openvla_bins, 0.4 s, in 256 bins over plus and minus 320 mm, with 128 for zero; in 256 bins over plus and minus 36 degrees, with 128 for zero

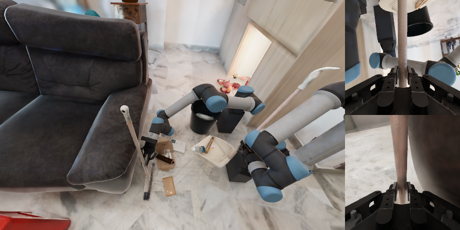R -178 307 888, -28 94 -21, -94 -22 25, 19. L 410 162 776, 11 -50 86, -96 -28 -4, 17. Camera 1177, 8 -67 -74

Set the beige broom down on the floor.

128 128 129 128 128 128 19 128 128 128 128 128 128 1
